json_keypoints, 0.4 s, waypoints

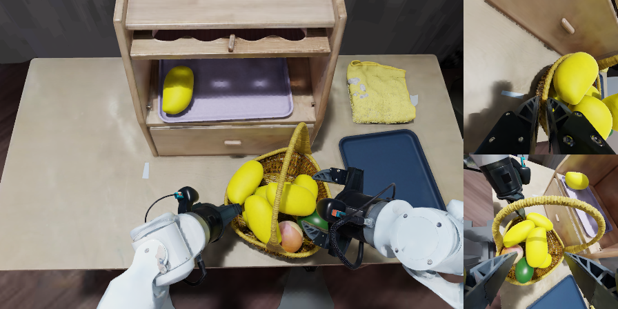R 345 -160 217, 42 45 -79, 91 -22 35, 78. L 359 -1 78, 45 -42 -79, 24 -80 56, 11. Camera 149 1 870, 41 -1 -91, -1 -100 1
{"right": {"points": [294.6, -214.6, 311.1, 300.0, -149.4, 199.1, 389.4, -171.2, 234.0]}, "left": {"points": [305.4, 49.0, 173.0, 363.2, -13.0, 86.6, 355.8, 11.3, 69.7]}}

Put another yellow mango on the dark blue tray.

{"right": {"points": [305.7, -198.9, 256.7, 314.6, -139.8, 141.3, 403.6, -158.1, 181.7]}, "left": {"points": [305.4, 49.0, 173.0, 361.9, -8.8, 83.7, 357.1, 7.1, 72.6]}}
